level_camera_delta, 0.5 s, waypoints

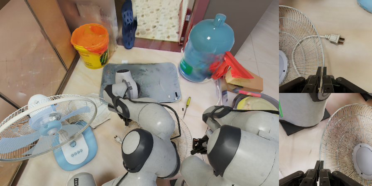R 306 1000 208, -51 81 -27, -83 -39 41, 4. L -79 1005 383, 1 87 -49, -87 25 42, 6. Camera 1080, 0 86 52, 100 0 0

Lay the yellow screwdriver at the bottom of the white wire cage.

R506489507501500499531 L501498501501502500528
